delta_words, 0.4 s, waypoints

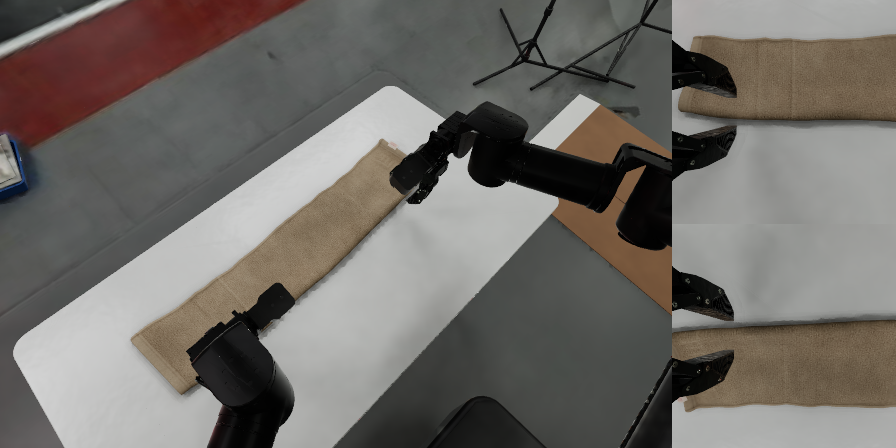R 158 838 610, -21 96 20, -67 -29 68, 41. L -217 839 221, -21 96 20, 67 30 -68, 40. Camera 888, 0 85 53, 100 0 0

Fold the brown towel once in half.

R right 1 down 32 tipaway 0 close 1 L right 2 down 33 near 1 tipaway 0 close 1
